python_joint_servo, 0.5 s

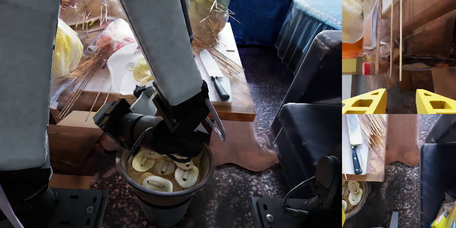R joints -12 76 97 -84 -6 -11, 270 -269 738, 46 2 -89, 2 -100 -1, 94. L joints -63 112 41 -60 -55 -64, 190 161 457, 57 70 -43, 0 -52 -85, 25. Camera -138 19 798, 73 1 -69, 3 -100 3
right.servo_j([-0.201, 1.321, 1.687, -1.469, -0.103, -0.189])
right.gripper.move(0.094)
left.servo_j([-1.103, 1.956, 0.724, -1.040, -0.962, -1.125])
left.gripper.move(0.025)

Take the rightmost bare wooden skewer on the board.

left.servo_j([-0.952, 1.928, 0.654, -0.809, -1.038, -0.903])
left.gripper.move(0.024)
